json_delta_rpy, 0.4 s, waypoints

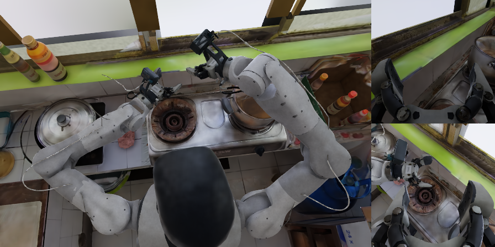R 475 -32 563, 56 66 -50, 76 -65 0, 78. L 543 64 379, 74 -67 4, -67 -74 2, 108. Camera -8 -5 1207, 38 1 -93, -1 -100 -2

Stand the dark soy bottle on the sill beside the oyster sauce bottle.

{"right": {"position": {"x": 0.0, "y": 0.0, "z": 0.2}, "grip": 0.63}, "left": {"position": {"x": -70.4, "y": -116.3, "z": 6.5}, "rotation": {"roll": 2.7, "pitch": 1.1, "yaw": -10.7}}}
